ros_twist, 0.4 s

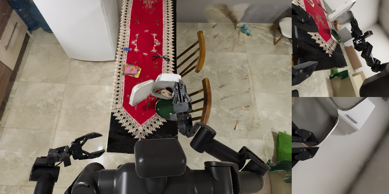R 483 -144 212, 97 13 22, -3 -81 58, 9. L 187 248 76, 30 -92 -26, -86 -15 -48, 80. Camera 33 41 1104, 38 -1 -93, 1 -100 2

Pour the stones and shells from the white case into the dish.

right_twist: {linear: {x: -0.036, y: -0.001, z: -0.001}, angular: {x: -0.01, y: -0.21, z: 0.00}}
right_gripper: {position: 0.000}
left_twist: {linear: {x: 0.000, y: 0.000, z: 0.000}, angular: {x: 0.00, y: 0.00, z: 0.00}}
left_gripper: {position: 0.080}
